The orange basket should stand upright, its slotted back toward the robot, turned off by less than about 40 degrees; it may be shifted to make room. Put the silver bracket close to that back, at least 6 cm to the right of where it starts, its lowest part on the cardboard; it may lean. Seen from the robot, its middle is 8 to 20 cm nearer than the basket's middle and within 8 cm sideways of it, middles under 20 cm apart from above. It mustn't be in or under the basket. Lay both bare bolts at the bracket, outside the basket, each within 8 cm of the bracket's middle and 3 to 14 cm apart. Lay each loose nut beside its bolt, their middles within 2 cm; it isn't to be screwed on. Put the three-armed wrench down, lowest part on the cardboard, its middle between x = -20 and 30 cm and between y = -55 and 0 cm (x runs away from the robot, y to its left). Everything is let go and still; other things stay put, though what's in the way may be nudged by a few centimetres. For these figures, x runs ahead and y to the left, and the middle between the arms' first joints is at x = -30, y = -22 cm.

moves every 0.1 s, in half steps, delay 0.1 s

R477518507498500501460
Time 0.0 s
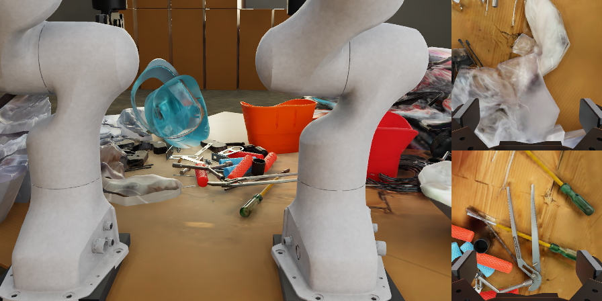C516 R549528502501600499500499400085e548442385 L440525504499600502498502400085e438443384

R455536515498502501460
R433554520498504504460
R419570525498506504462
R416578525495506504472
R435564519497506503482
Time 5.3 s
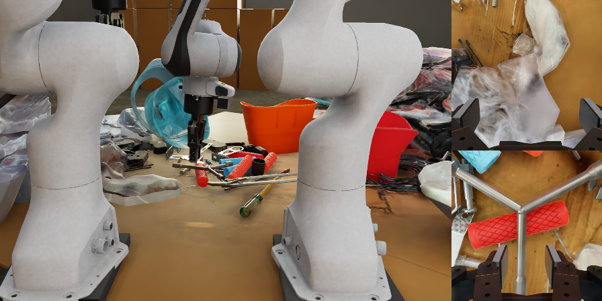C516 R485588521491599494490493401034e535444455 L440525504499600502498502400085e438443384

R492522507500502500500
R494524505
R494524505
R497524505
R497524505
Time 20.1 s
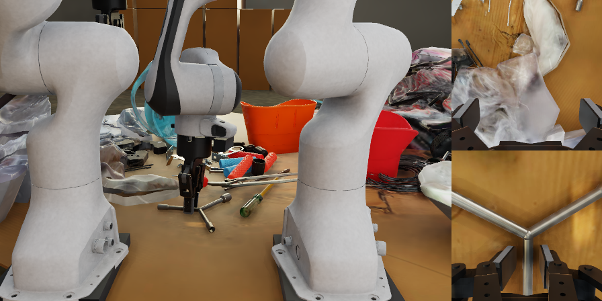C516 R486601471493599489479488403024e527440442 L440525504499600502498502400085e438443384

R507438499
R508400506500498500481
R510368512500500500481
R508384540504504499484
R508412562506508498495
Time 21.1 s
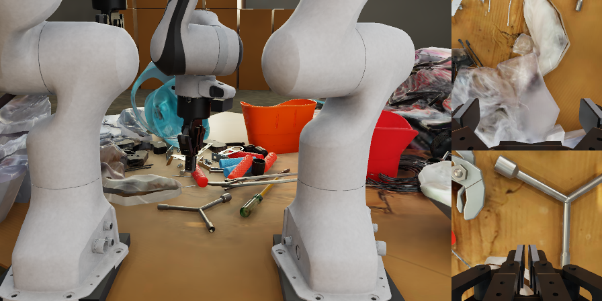C516 R485582488493600494474492404005e537435430 L440525504499600502498502400085e438443384

R491502566496510495500
R488504569496510495500
R486502573496510495492
R481500582497512497486
R484500567497510497489
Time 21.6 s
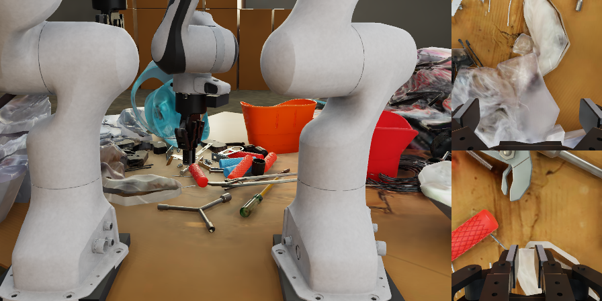C516 R483583502495600495468494405011e535438440 L440525504499600502498502400085e438443384

R479500568497510497500
R473500570498510494500
R468498580499512496500
R474496565499510496500
R469496566497510497495
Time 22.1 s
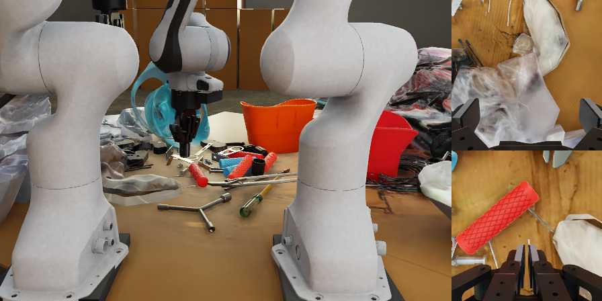C516 R479583517495600497462496408005e532442450 L440525504499600502498502400085e438443384

R464496568498510494514
R457494576499512496500
R461494562499510496500
R460496564499510496492
R459496569499510496486
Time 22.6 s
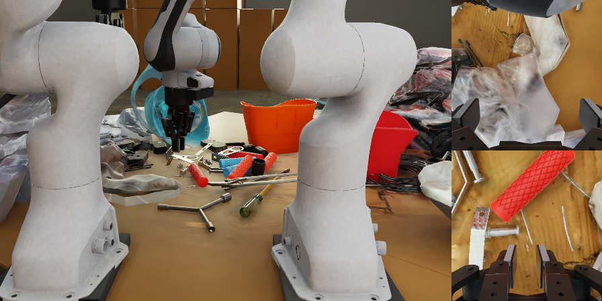C516 R473583531497600499456497410017e528447458 L440525504499600502498502400085e438443384

R456494577499512496489
R463492564499510496500
R460498566499510496500
R458502571499510496500
R453504577499512496500
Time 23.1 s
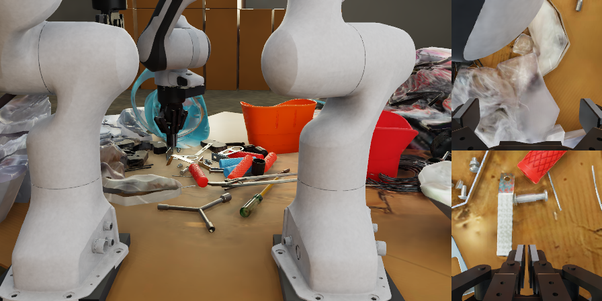C516 R467584544498600500450499414005e524453466 L440525504499600502498502400085e438443384

R463500558499508496495
R470526542497506497514
R477548528
R483564517
R485566510499500498492
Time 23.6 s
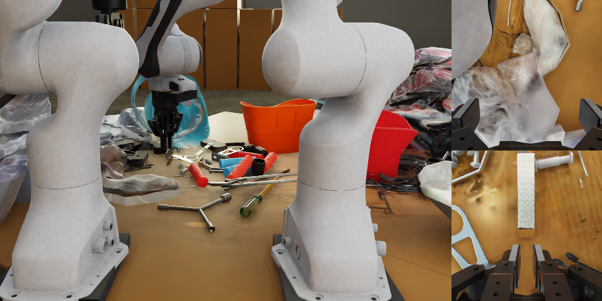C516 R463589553499600501446500416013e520461472 L440525504499600502498502400085e438443384

R487548509500500500486
R485522507501500502489
R488500505
R496484501
R502478496
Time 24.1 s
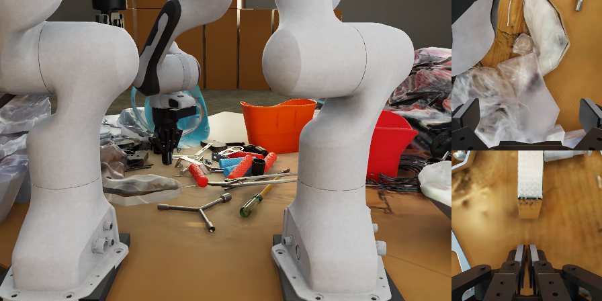C516 R462601553501600499446499416005e517468477 L440525504499600502498502400085e438443384

R509478489
R515478484
R519478479
R522476476
R525476474
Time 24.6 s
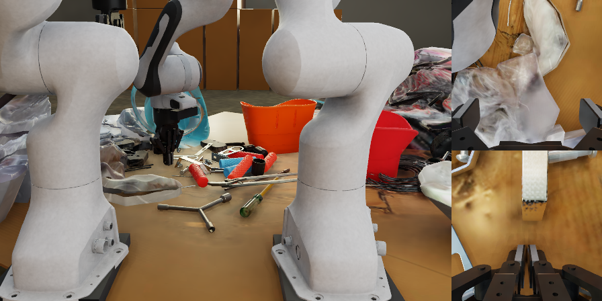C516 R463601554500600500446500416005e517468477 L440525504499600502498502400085e438443384

R528476471
R529476470
R529476470
R525476474
R519476476
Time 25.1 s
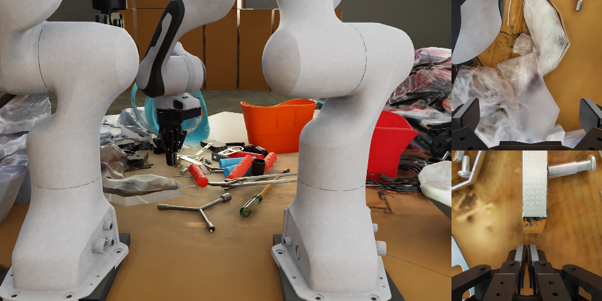C516 R466601553500600500445500416005e518466476 L440525504499600502498502400085e438443384

R514476480
R513476481
R511476482
R508476485
R502480490
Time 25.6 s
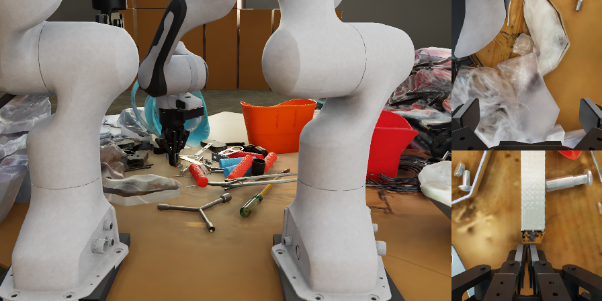C516 R468600551501600500445500416005e519464475 L440525504499600502498502400085e438443384

R496486493
R493494495
R493502498
R496506501
R497506503
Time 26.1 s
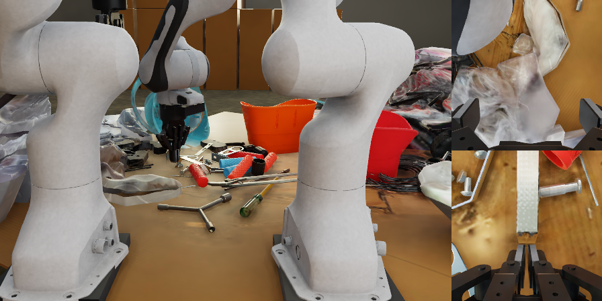C516 R468597549500600500446500416005e520462474 L440525504499600502498502400085e438443384

R498506504
R497506505
R495506504
R495506504
R495506504
R495506504
R495504504
R495502504
R495500504
R497498503
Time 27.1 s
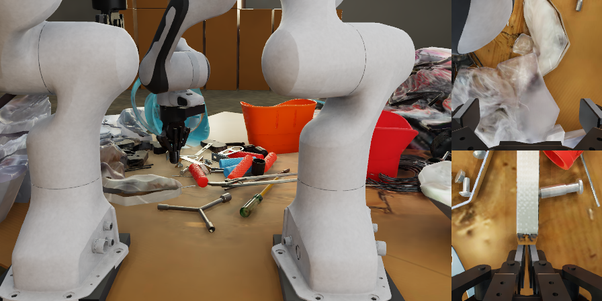C516 R468598549500600500446500416005e520462474 L440525504499600502498502400085e438443384

hold
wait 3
R500474500
R501448502
R518418503499502498514
R541396502499506498514
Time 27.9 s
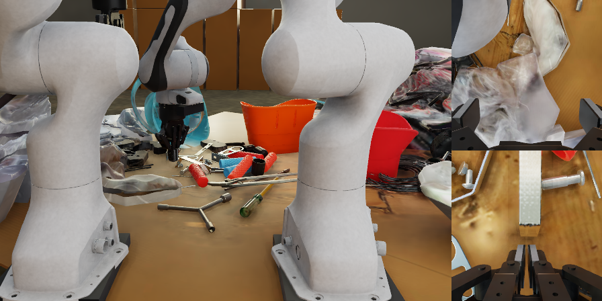C516 R467597551499600500446500416005e520462474 L440525504499600502498502400085e438443384

R572412498499510498511
R597438493499514498500
R613468484497516497500
R621486478496518495500
R618492478497520497500
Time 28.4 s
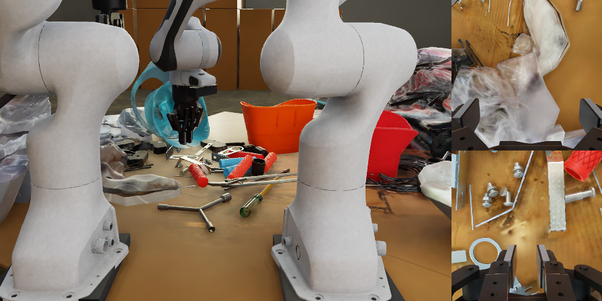C516 R476585555498600501440500420019e526456470 L440525504499600502498502400085e438443384

R608490481500518497500
R581486481502514499500
R568484481502510499500
R558484482503510500500
R554484483503508500500
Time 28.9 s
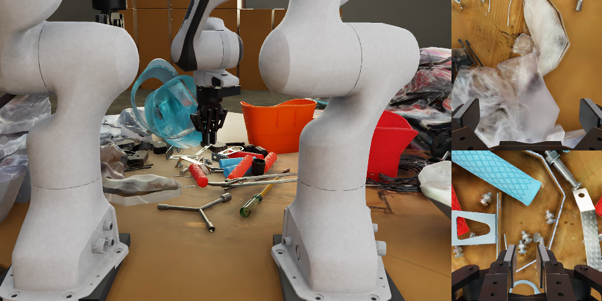C516 R493586554500600499432499427019e531453469 L440525504499600502498502400085e438443384

R551486485503508500500
R545486485503506500500
R539486485503506500500
R535486486
R532486485503504497500
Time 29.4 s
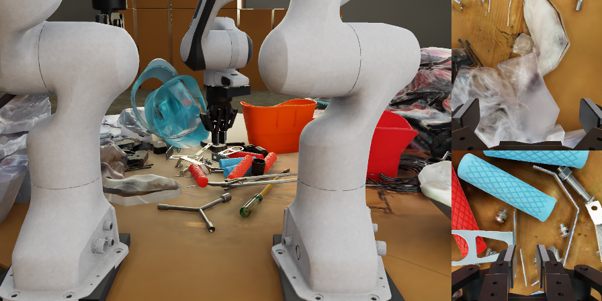C516 R501585555499600499428499430019e533452468 L440525504499600502498502400085e438443384

R532486485
R532488485503504497500
R527488485
R521488485
R518488484
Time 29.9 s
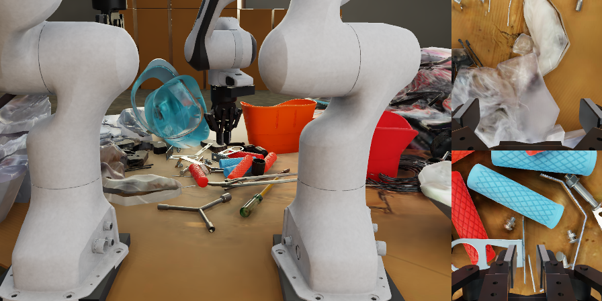C516 R504585555500600499427499432019e534451467 L440525504499600502498502400085e438443384

R515486484
R514488485
R509490489
R503494495
hold
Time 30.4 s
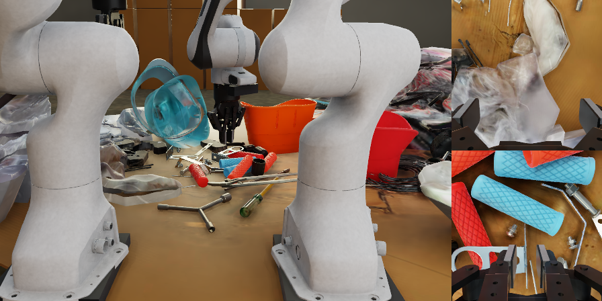C516 R506584553500600500427500432019e535449465 L440525504499600502498502400085e438443384

hold
R498504504
R498504504
R501504504
R501504504
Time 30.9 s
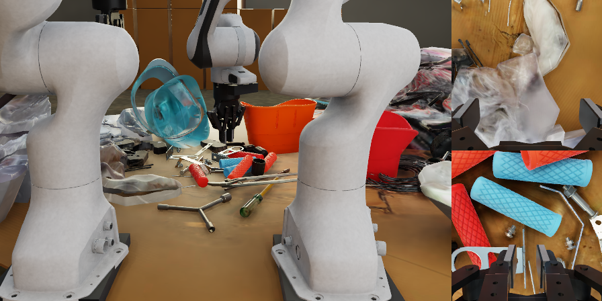C516 R506583552500600500427500432019e535449464 L440525504499600502498502400085e438443384

R501504504
R500504503
R498504504
R498504504
R498522504500500500494
R501538504498498501494
R501552504
R502554506
R504548507500496500500
R502532509
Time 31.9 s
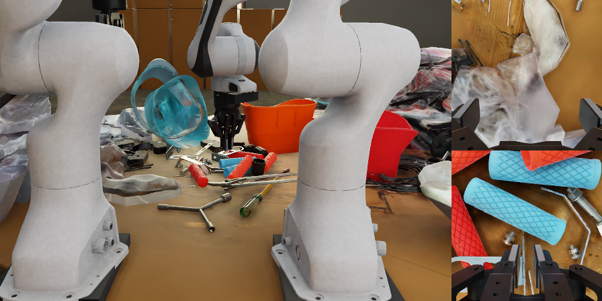C516 R506590552500600500427500432013e534451467 L440525504499600502498502400085e438443384

R501522510
R501518510
R499516511
R502518511
R502520511500496503500
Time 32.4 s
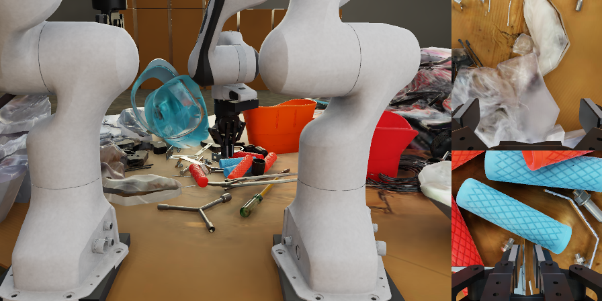C516 R506594552501600500427501431013e533453470 L440525504499600502498502400085e438443384

R502522511
R502518509
R502514506
R504512505
R503510503
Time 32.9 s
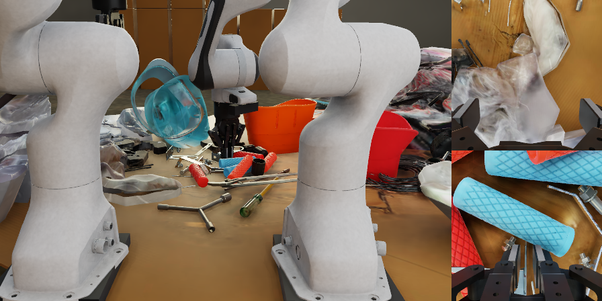C516 R506596553500600501427501431013e533455472 L440525504499600502498502400085e438443384

R504510502
R504508502
R503506500
hold
R493498501
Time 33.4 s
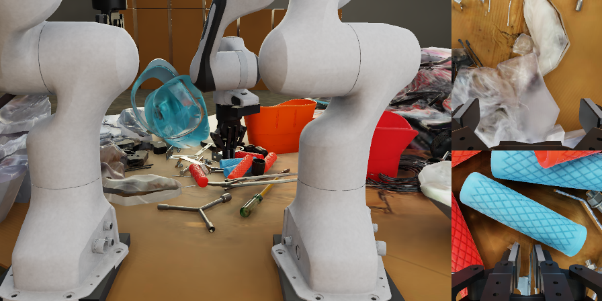C516 R508598553500600500429501430013e533456473 L440525504499600502498502400085e438443384

R492498499
R493498498
R496498498
hold
hold
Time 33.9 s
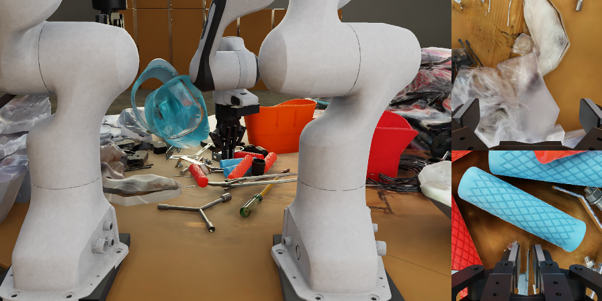C516 R507598553499600500429500430013e533456473 L440525504499600502498502400085e438443384

hold
hold
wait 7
R500498500500500500487
R500500500500500500487
R500500500500500500490
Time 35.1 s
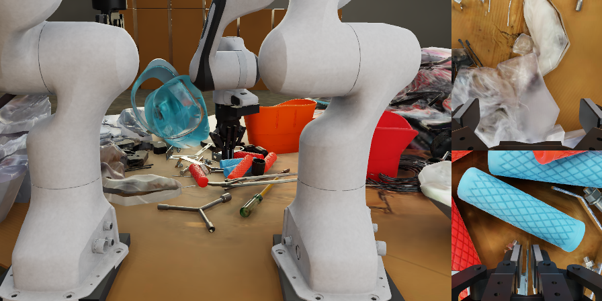C516 R507598553499600500429499430007e533456473 L440525504499600502498502400085e438443384

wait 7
R500470500
R500442500
R517426496500508503497
R538418489500518506497
R562436483496532511497
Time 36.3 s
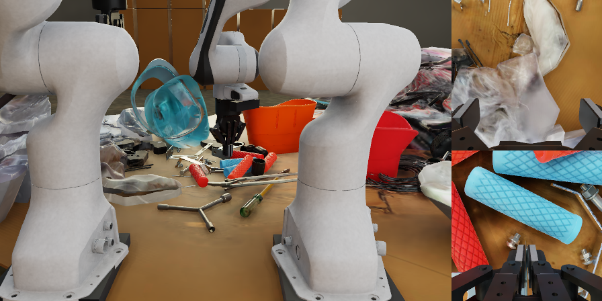C516 R507593554499600499427499432003e534454471 L440525504499600502498502400085e438443384

R580460473496540514497
R590478470495546515497
R589490468493548516497
R586490474493550516497
R581488481495550515497
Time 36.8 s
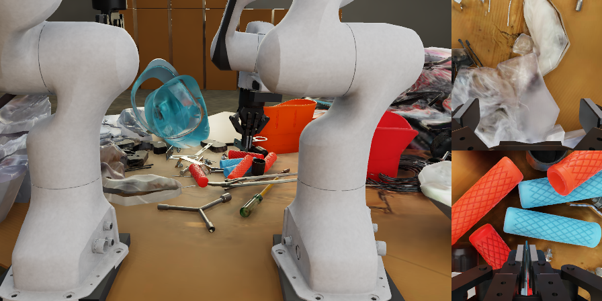C516 R522588553488599497412488454003e541450467 L440525504499600502498502400085e438443384

R579486488495550515497
R579486490496550517497
R577486494494550518497
R580486498493550516497
R576498503495548515497
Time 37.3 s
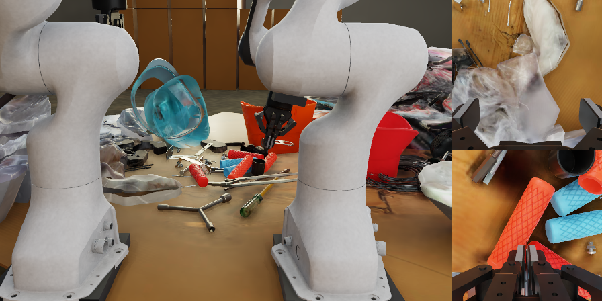C516 R538588554476597499404476486003e548449467 L440525504499600502498502400085e438443384

R567506511495544512497
R546508511495532510497
R527524513495520504497
R512534516497510503497
R504540517497506500497
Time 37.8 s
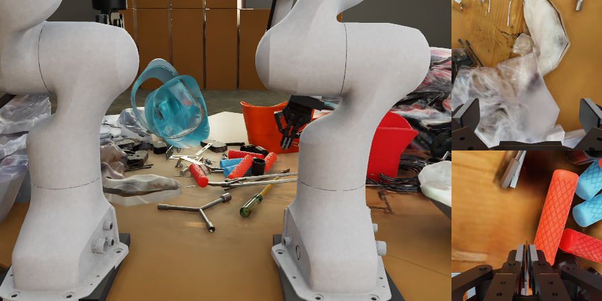C516 R548589555469595503405469507003e553450468 L440525504499600502498502400085e438443384

R504538517
R506532516
R506526516
R505522515
R505520515
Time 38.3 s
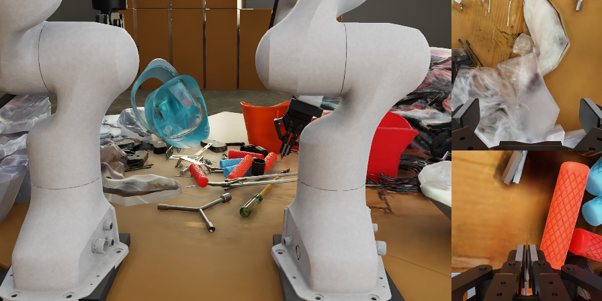C516 R548595556468595501406468509003e554454473 L440525504499600502498502400085e438443384

R505520515
R505522515
R503520513
R505514512
R505510512505502496497
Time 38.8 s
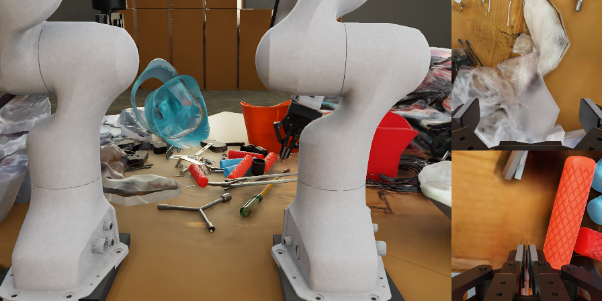C516 R548597557468595501406468509003e554456475 L440525504499600502498502400085e438443384

R506506510505502496497
R505506509505502496497
R505506509505502496497
R504506505
R503504503
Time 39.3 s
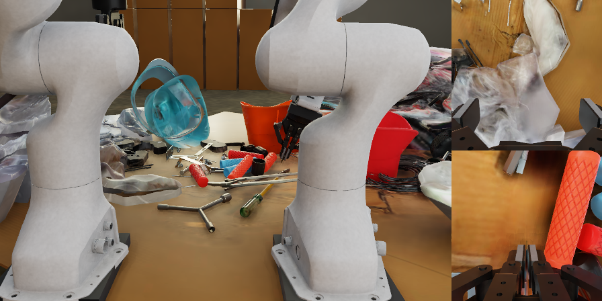C516 R548598558468595502406468509003e554456475 L440525504499600502498502400085e438443384

hold
hold
hold
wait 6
R500502497499500498514
R500500497499500498509
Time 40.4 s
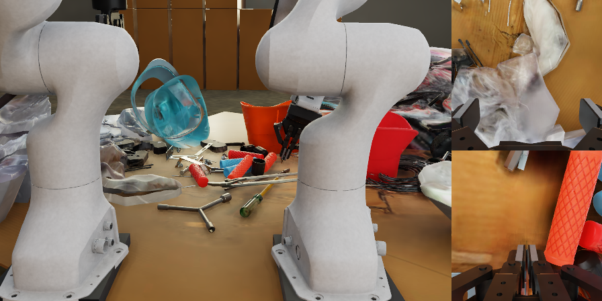C516 R549598559469595503405469509003e554456476 L440525504499600502498502400085e438443384

R500500497499500498508
hold
R510474481
R517450464
R516430452
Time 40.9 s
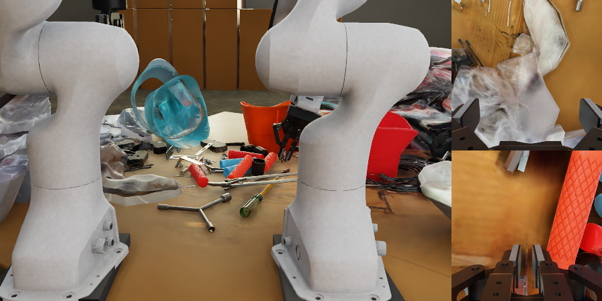C516 R549599558470595503405469509012e553456475 L440525504499600502498502400085e438443384

R510414441
R493422446501484502508
R477436451503468500508
R465456462503454497505
R457472471503448497500
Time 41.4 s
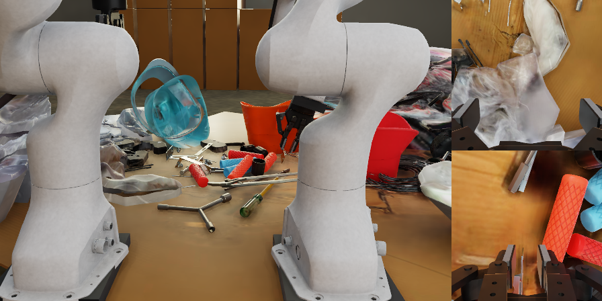C516 R550590554470595504405470505020e553450468 L440525504499600502498502400085e438443384

R452482478505444496500
R453486482505444496500
R456486485505442496500
R457486487505442496500
R460484490505442496500
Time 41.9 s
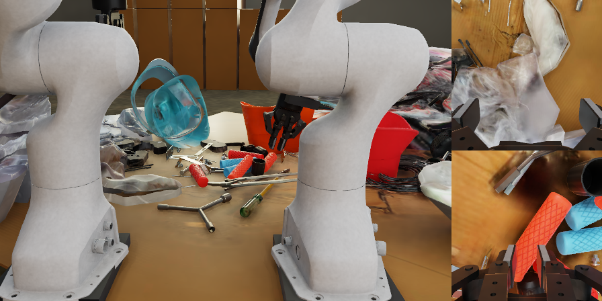C516 R541588552473596499407474473020e551449466 L440525504499600502498502400085e438443384

R459484493505442496500
R461484494505442496500
R461484497505442496500
R460484500503442495500
R462486501503442495500
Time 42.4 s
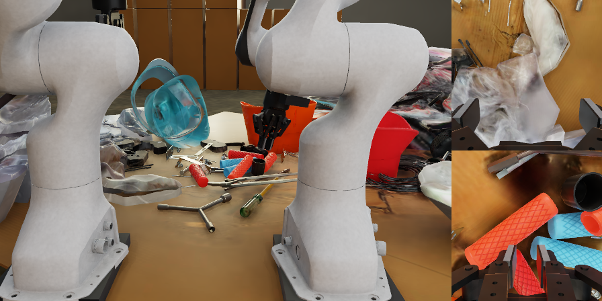C516 R533588551477597496421479442020e548449466 L440525504499600502498502400085e438443384

R461488504503444495500
R461490504503444495500
R463492506502444496500
R462494509502442496500
R465496512503442495500
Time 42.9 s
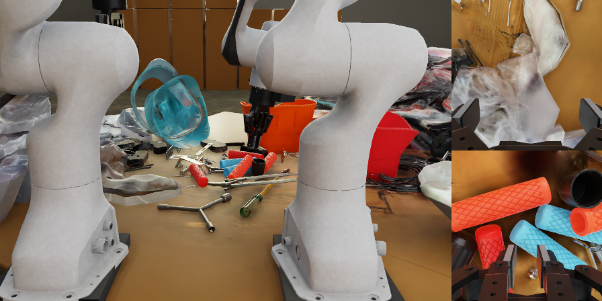C516 R524587551483598494447486416020e545449466 L440525504499600502498502400085e438443384

R465498514503442495500
R466498516503444495500
R466498519503444495500
R467498520503444495500
R467498520503444495500
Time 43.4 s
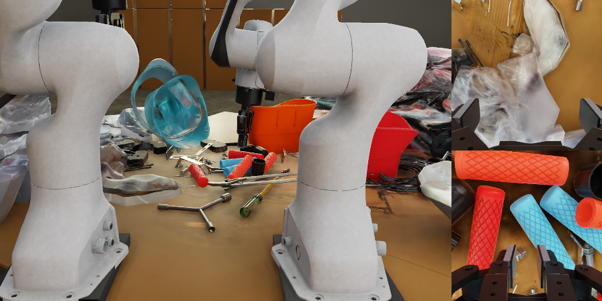C516 R517587552488599494475491404020e543450468 L440525504499600502498502400085e438443384

R467498523503442492500
R468496525503442492500
R470496526503444492500
R471496528503444492500
R472498529503444492500
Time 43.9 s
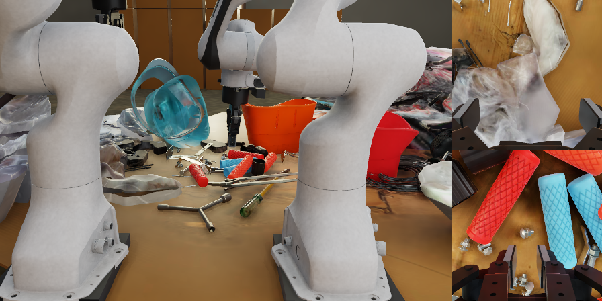C516 R510587555493600496510497401020e541452470 L440525504499600502498502400085e438443384

R474498531503444492500
R474502531503444492500
R475504532503444492500
R479516531502454493500
R482524531500464494500
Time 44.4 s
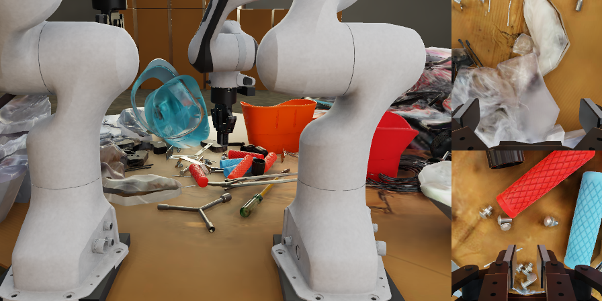C516 R502588560498600500545501411020e539455473 L440525504499600502498502400085e438443384

R492522528500476494500
R500524524500484497500
R504522523500492497500
R508520522500494497500
R508520522
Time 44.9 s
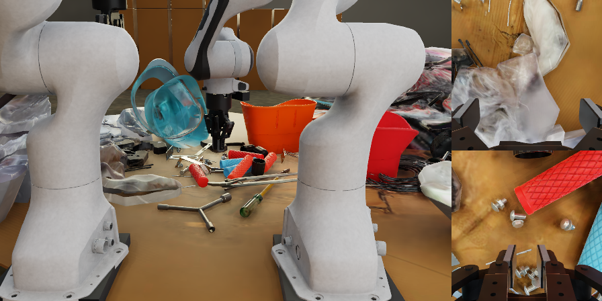C516 R500592561499600499555500417020e537458476 L440525504499600502498502400085e438443384

R508518522
R511518522
R511516522
R511514522
R513508521
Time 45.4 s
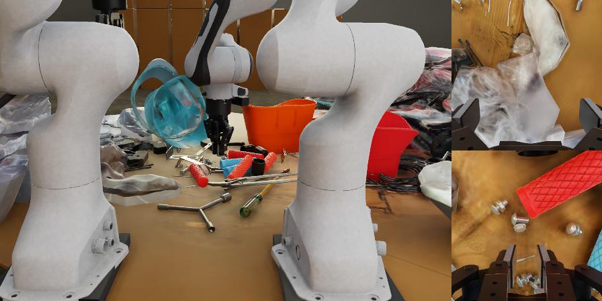C516 R499596562499600499556499417020e537461479 L440525504499600502498502400085e438443384

R511502519
R511498519
R513496518
R513496518
R510498515
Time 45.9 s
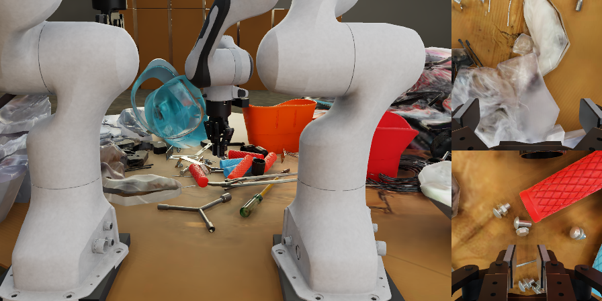C516 R500597563499600499556500417020e537462480 L440525504499600502498502400085e438443384

R508500509
R505500503
hold
hold
R499498496
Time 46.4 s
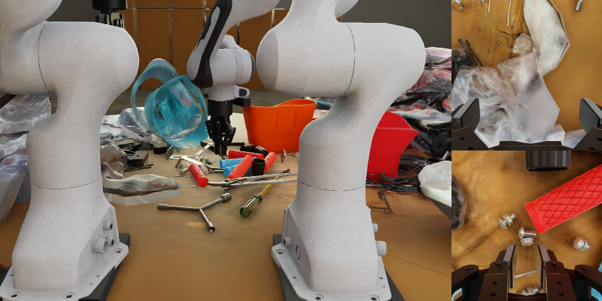C516 R501597565500600500557500418020e538462480 L440525504499600502498502400085e438443384

R499498496
R499498496
R497498497
R497498497
R497498497
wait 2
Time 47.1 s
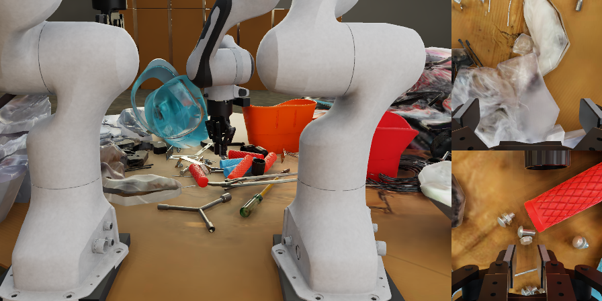C516 R501597565501600500557499418020e538462480 L440525504499600502498502400085e438443384

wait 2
R503506500500492500500
R501512502500486500500
R503518503500480500500
R503518503501484502500
R501522504501486502500
